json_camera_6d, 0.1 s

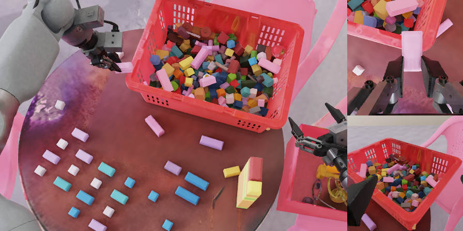R 320 -11 973, -37 -74 57, 93 -34 15, 98. L -153 -138 1141, 41 34 85, 0 93 -37, 23. Camera 1223, 0 -38 -93
{"right": {"position": [0.320, -0.011, 0.973], "rotation": [-0.086, -0.581, -0.809, 0.927, -0.344, 0.149], "gripper": 0.098}, "left": {"position": [-0.153, -0.138, 1.141], "rotation": [0.912, -0.152, -0.382, -0.001, 0.928, -0.372], "gripper": 0.023}}

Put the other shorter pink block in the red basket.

{"right": {"position": [0.320, -0.011, 0.973], "rotation": [-0.086, -0.581, -0.809, 0.927, -0.344, 0.149], "gripper": 0.098}, "left": {"position": [-0.084, -0.147, 1.128], "rotation": [0.878, -0.239, -0.414, 0.076, 0.925, -0.373], "gripper": 0.000}}
